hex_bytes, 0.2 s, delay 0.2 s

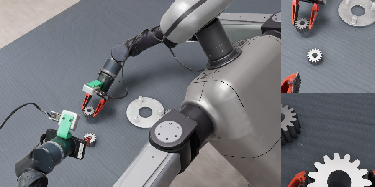R -176 1202 893, -47 57 -68, -82 0 57, 42. L -174 974 635, 28 61 74, 93 0 -36, 61. Camera 1247, 0 78 63, 100 0 0

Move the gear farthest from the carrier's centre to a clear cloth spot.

7E57EE81D800800800FFF800800800800800800608
